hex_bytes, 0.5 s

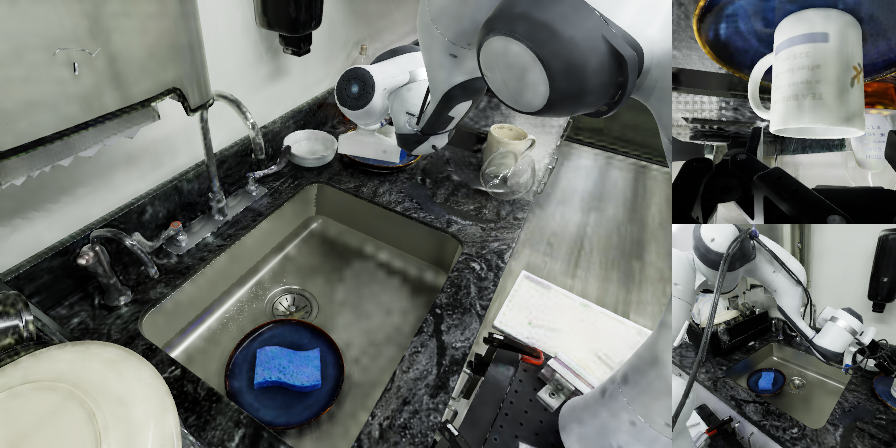R 138 434 907, 27 52 81, -95 1 31, 87. Camera 693, 3 65 76, 100 -5 0

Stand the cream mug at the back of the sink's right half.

6B04C481B934A6FA337FE
